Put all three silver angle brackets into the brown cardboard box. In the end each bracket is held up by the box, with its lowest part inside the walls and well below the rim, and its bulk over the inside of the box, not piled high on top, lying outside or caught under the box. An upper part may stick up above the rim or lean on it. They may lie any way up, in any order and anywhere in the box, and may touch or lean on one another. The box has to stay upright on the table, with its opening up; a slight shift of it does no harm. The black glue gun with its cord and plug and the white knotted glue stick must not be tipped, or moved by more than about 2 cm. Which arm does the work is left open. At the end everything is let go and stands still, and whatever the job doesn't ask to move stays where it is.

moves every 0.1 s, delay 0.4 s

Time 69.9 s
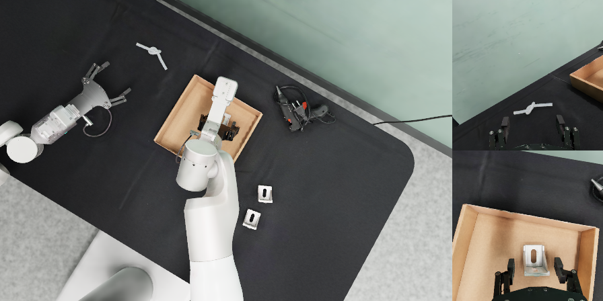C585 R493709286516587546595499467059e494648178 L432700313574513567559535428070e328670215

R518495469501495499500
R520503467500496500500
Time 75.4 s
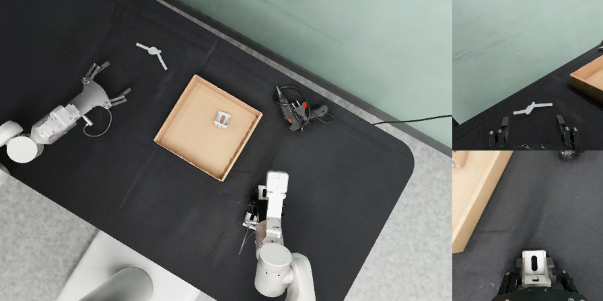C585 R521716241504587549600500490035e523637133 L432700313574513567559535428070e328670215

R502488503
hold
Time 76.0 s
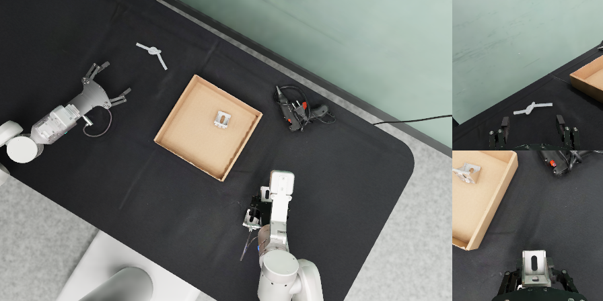C585 R521703242505587550600500490035e525633132 L432700313574513567559535428070e328670215

R483494517500502501490
R479493521500503501490
R476494525500503500490
R474494526501503500490
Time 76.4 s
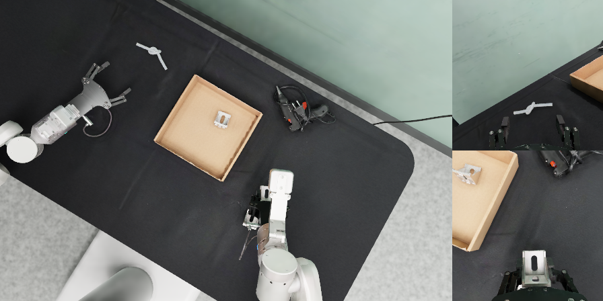C585 R520703243505587550599500490035e525633133 L432700313574513567559535428070e328670215

R472496527501503500490e492503530
R473497527500504500490e490502531
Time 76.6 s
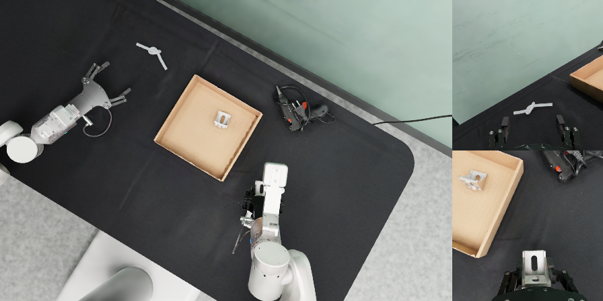C585 R517701246506587549599500487035e524635136 L432700313574513567559535428070e328670215

R474499527500503500490
R473499527500503500490
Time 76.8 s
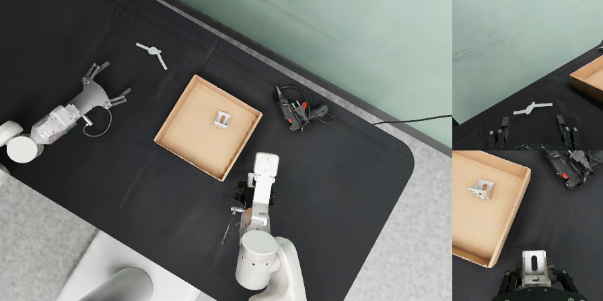C585 R512700251507587549599500485035e522636142 L432700313574513567559535428070e328670215

R474500525500504500490
R472500526500503500490
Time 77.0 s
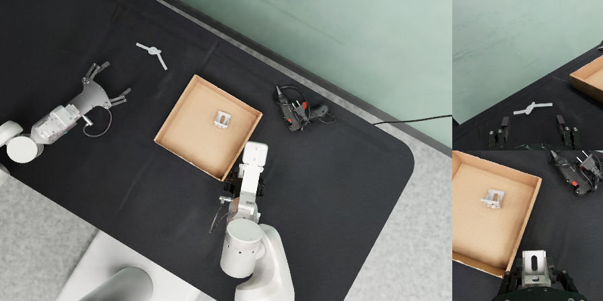C585 R506700256509587549598500482035e520637148 L432700313574513567559535428070e328670215

R473500526500503500490
R473500527500504501490
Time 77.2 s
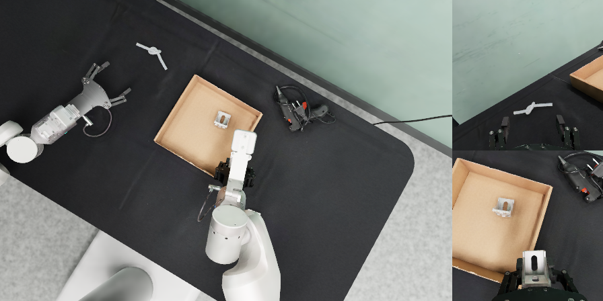C585 R500700263511587548598500479035e517639156 L432700313574513567559535428070e328670215

R474501526500504501490
R474501526500503500490
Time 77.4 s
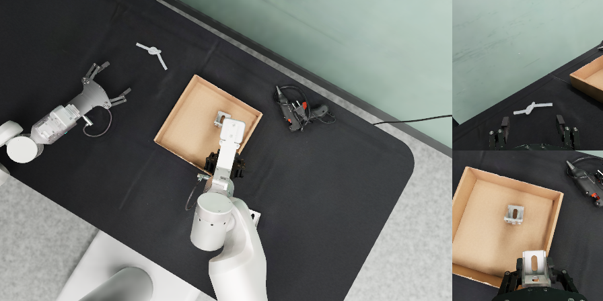C585 R496699267512587548597500477035e514640160 L432700313574513567559535428070e328670215

R475507524500503500490
R477513522500504500490
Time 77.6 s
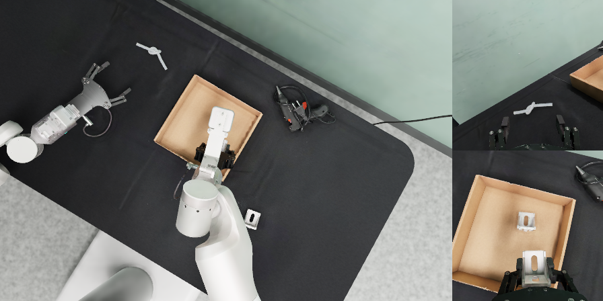C585 R491700272513587548597500474035e510640166 L432700313574513567559535428070e328670215

R487511512
R492516505
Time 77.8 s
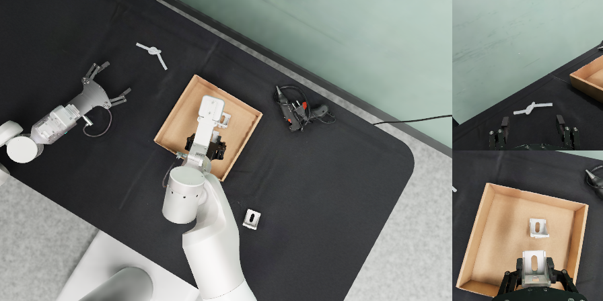C585 R486700277514587548596501472035e505641172 L432700313574513567559535428070e328670215

R497520504
R496521502
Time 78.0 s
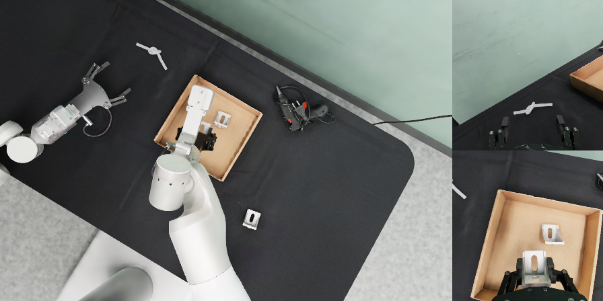C585 R481701282515587548595501469035e500641177 L432700313574513567559535428070e328670215

R497516502
R499513501
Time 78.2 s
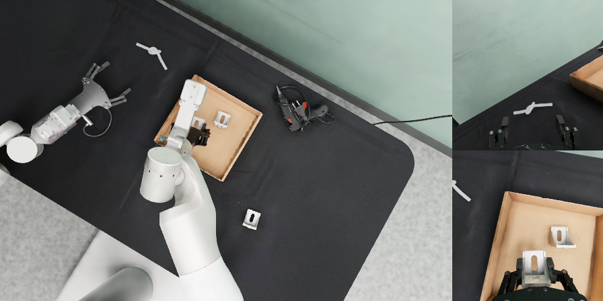C585 R478704285516586548595501468035e496642180 L432700313574513567559535428070e328670215

R500511500
R501510499
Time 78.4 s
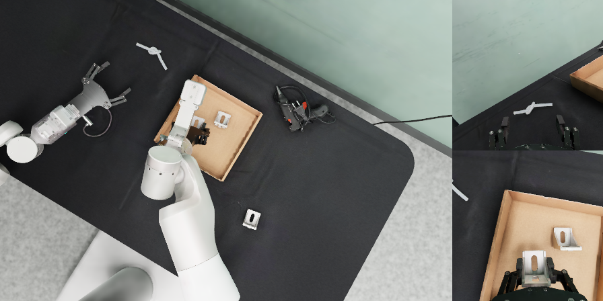C585 R477708285515587547595501468035e495643180 L432700313574513567559535428070e328670215

R500509499
R500508499
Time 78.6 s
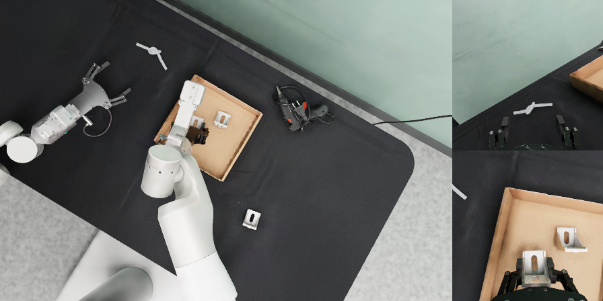C585 R477710286516587547595501468035e494644181 L432700313574513567559535428070e328670215

R500508499
R500509500
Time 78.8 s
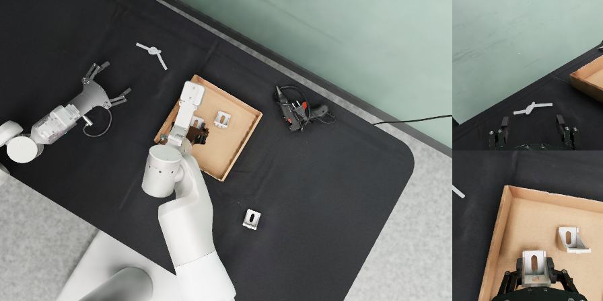C585 R477712286516587547595501468035e493644181 L432700313574513567559535428070e328670215

R500506500
R500503499
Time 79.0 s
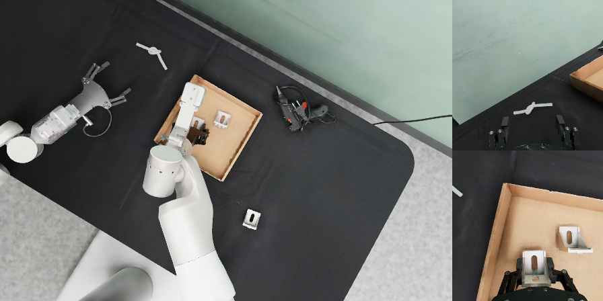C585 R477713286516587547595501468035e493644181 L432700313574513567559535428070e328670215

hold
hold
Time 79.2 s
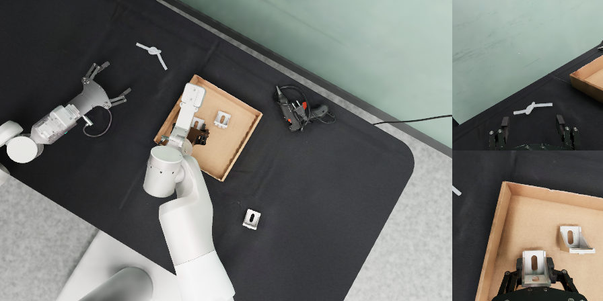C585 R477715286516587547595501468035e493645181 L432700313574513567559535428070e328670215

hold
hold
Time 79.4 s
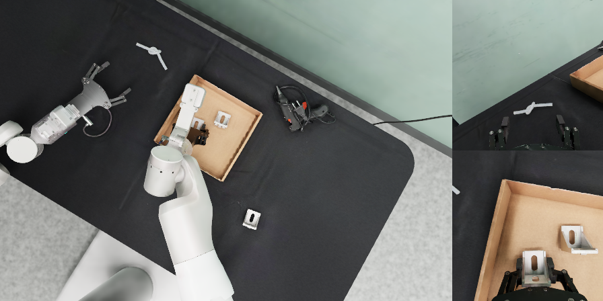C585 R477715286516587547595501468035e492645181 L432700313574513567559535428070e328670215

R500501500500500500525
R500501500500500500525
R500499500500500500522
R500498500500500500506
R499491497
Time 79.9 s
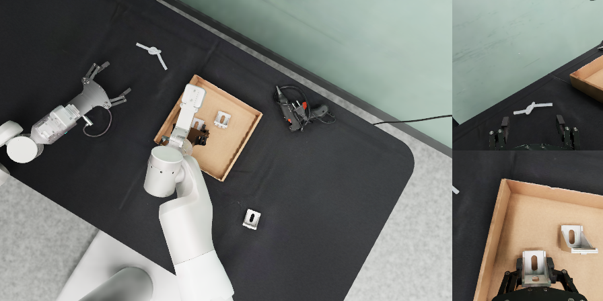C585 R477716285516587547595501468036e492645181 L432700313574513567559535428070e328670215

R498484494
R498476491
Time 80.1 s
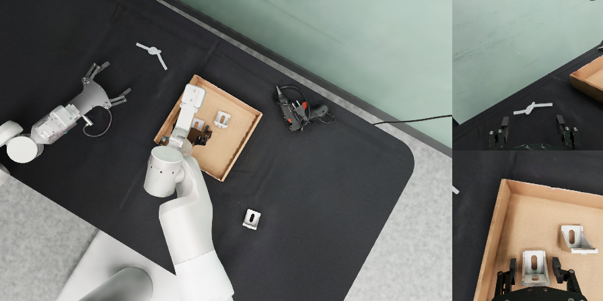C585 R477716286516587547595501468055e492645181 L432700313574513567559535428070e328670215

R498472489
R501472483
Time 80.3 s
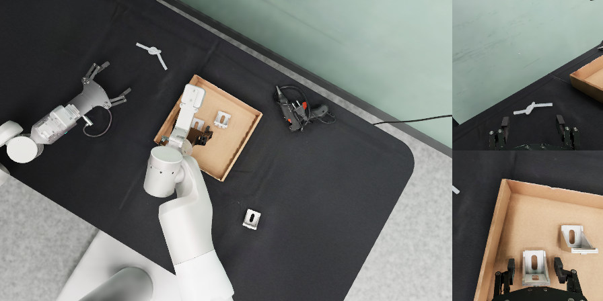C585 R477715285516587547595500468058e493645180 L432700313574513567559535428070e328670215

R504474478500501500500
R511484472
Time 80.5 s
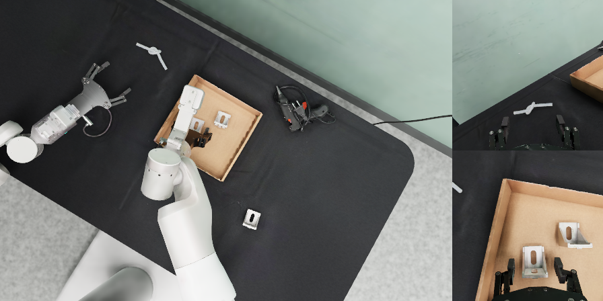C585 R476711283516587547595500468058e495645179 L432700313574513567559535428070e328670215

R514492470
R518499468e526494472
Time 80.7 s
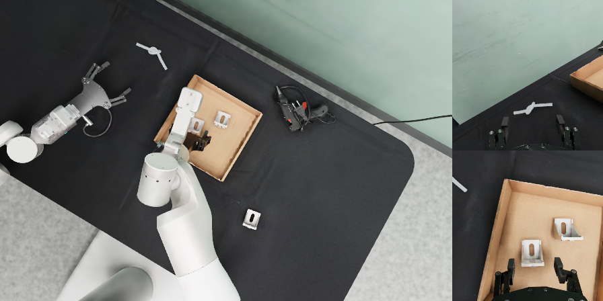C585 R476706280516587547595500467058e497644177 L432700313574513567559535428070e328670215

R518502468e525492472
R520502468500501499500
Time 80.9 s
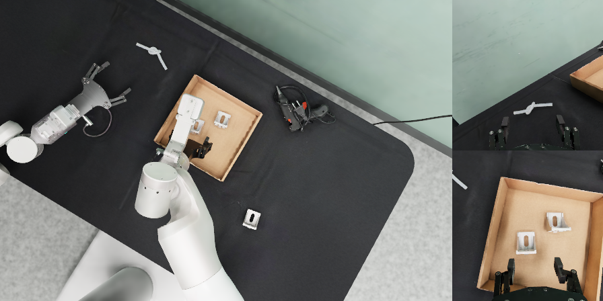C585 R477702276516587547594500467058e501644174 L432700313574513567559535428070e328670215

R519503468
R518505467
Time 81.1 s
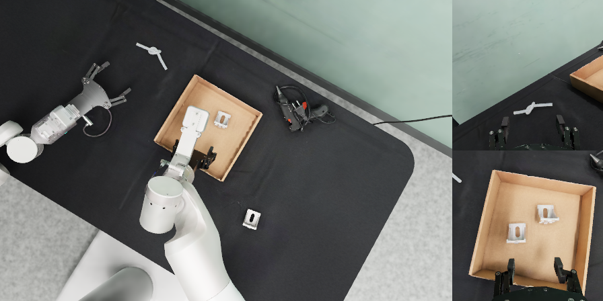C585 R481701268516587547594501466058e508643167 L432700313574513567559535428070e328670215

R519504468
R519503468e517489468
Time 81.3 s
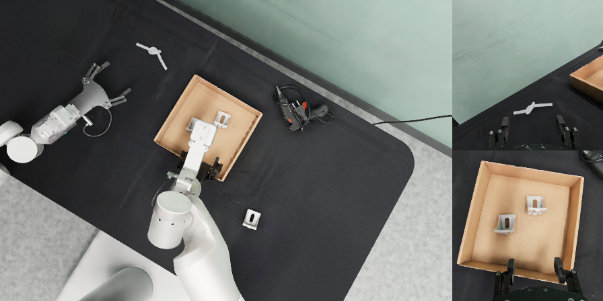C585 R484701263517587547594500466058e511643163 L432700313574513567559535428070e328670215

R519503468500501500500e516487468
R520503468
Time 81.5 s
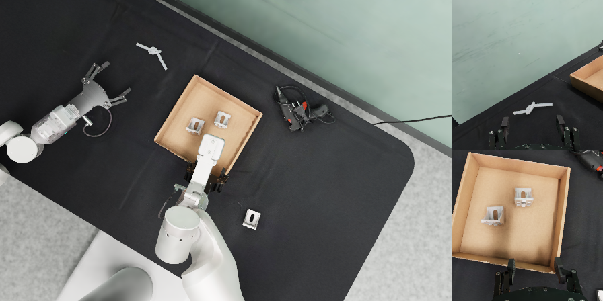C585 R489702255517587546594500466058e516642155 L432700313574513567559535428070e328670215

R519503468500501500500
R519504467
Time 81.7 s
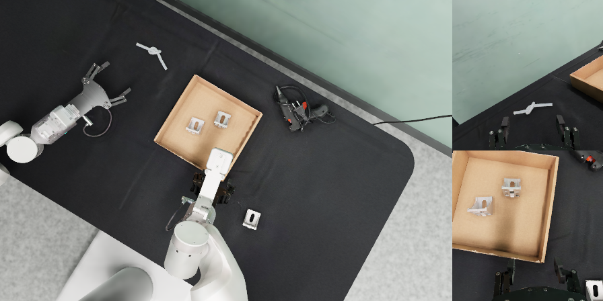C585 R492702249517587547594500466058e519640148 L432700313574513567559535428070e328670215

R518504468
R512503480
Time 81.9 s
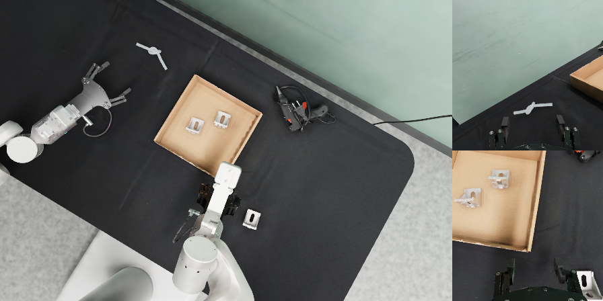C585 R496703242517587547594500465058e522638142 L432700313574513567559535428070e328670215

R509503483499501500500
R509502483
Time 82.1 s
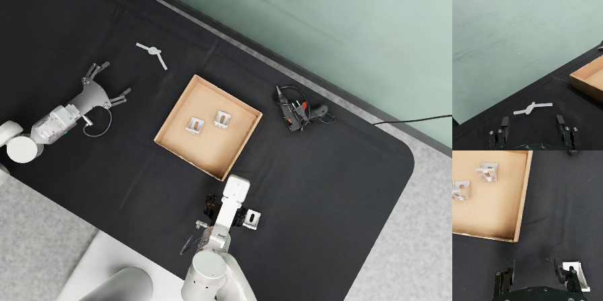C585 R500703236517587547594500465058e523636135 L432700313574513567559535428070e328670215

R511502482
R508502486
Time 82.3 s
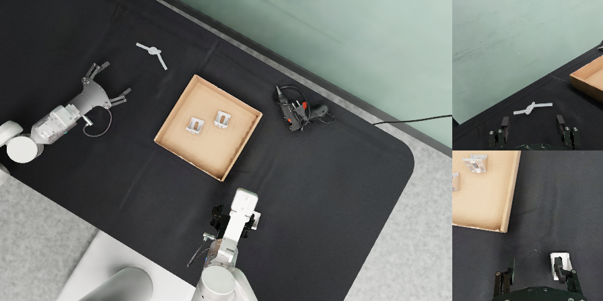C585 R503704231518587546593500464058e524635130 L432700313574513567559535428070e328670215

R506502489
R505501491
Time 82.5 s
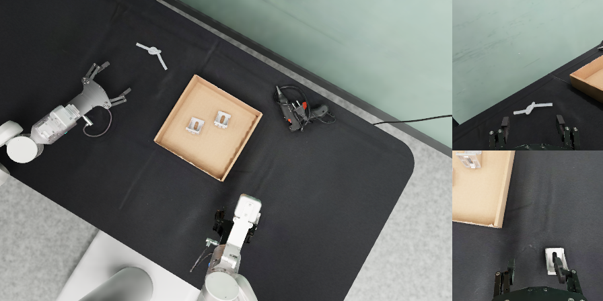C585 R504704229518587546593500464058e524634127 L432700313574513567559535428070e328670215

R504501492
R503501493
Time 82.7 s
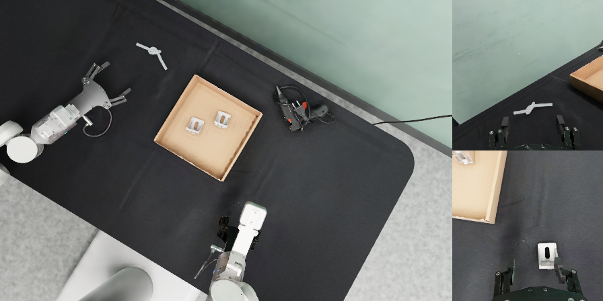C585 R506705225518587546593500464058e525632123 L432700313574513567559535428070e328670215

R503501493
R503501493500501500500
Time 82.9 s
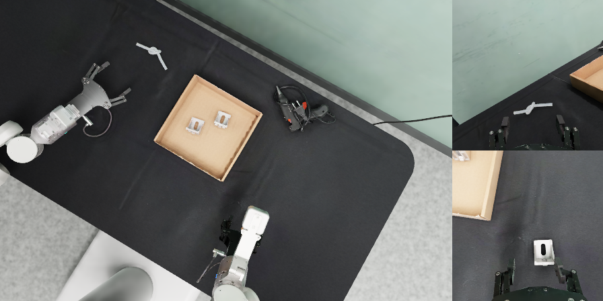C585 R507705224518587546593500464058e525632122 L432700313574513567559535428070e328670215

R504502493
R502501496
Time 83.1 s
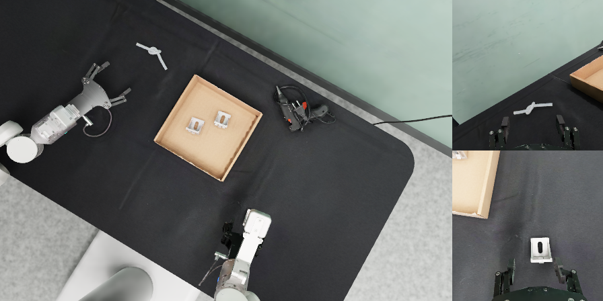C585 R508705222518587546593500464058e525631120 L432700313574513567559535428070e328670215

R501501498
hold
